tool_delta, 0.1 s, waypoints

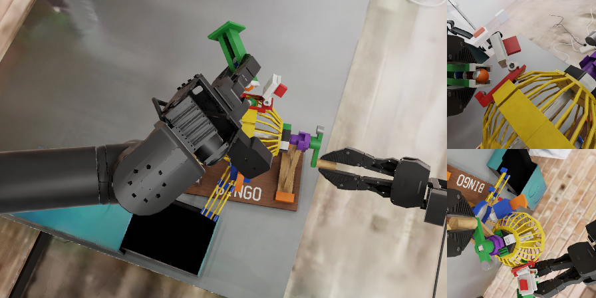R 194 835 265, -90 29 32, 14 -50 86, 17. L 30 727 408, 28 56 78, -74 64 -20, 28. Camera 1013, 0 94 33, 100 0 0

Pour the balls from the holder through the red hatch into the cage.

R500500499500499500494 L501500499502495503472
